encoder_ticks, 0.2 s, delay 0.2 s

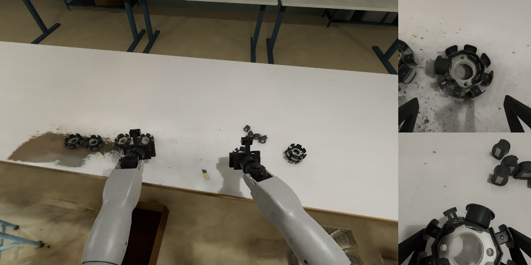R joints -5 -18 29 88 -35 -28 -27, 617 -125 63, 78 5 -62, 6 -100 0, 84. L joints 4 14 -3 -78 18 30 -6, 665 333 53, 79 7 -61, 10 -100 1, 89. Torso joints -110. Base. Head 0 53. Camera 158 58 836, 60 1 -80, 1 -100 -1
1993,1838,2380,3046,1650,1726,1744,84,2096,2205,2018,1156,2255,2389,1978,89,-110,0,0,2048,2048,2646

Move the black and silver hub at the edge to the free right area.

1994,1824,2356,3034,1646,1727,1770,67,2096,2205,2018,1156,2255,2389,1978,90,-110,0,0,2048,2048,2646
